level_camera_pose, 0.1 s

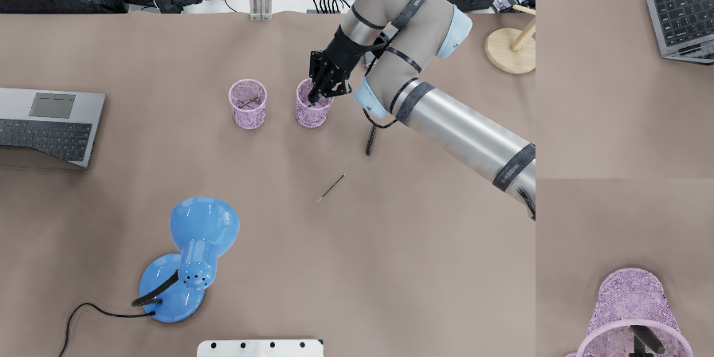R 115 700 465, -36 91 -22, 50 -1 -87, 10. L -827 569 217, -9 100 0, 94 8 -32, 87. Camera 796, 1 94 34, 100 -1 0
R529675366464591478550499413010 L293642304491600500594508468087

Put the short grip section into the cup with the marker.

R528676366463591478550499413000 L293642304491600500594508468088
